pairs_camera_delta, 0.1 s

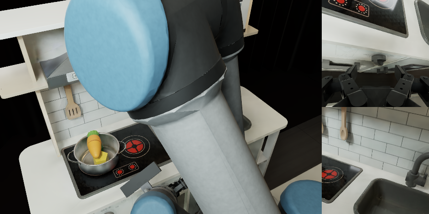R 9 230 757, 8 18 98, 79 -61 5, 70. Camera 641, 0 -78 -63

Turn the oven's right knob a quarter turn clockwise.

position x=-23 y=-47 z=-53 rotation rx=-1.1 ry=-6.2 rz=+5.2 grip=+15
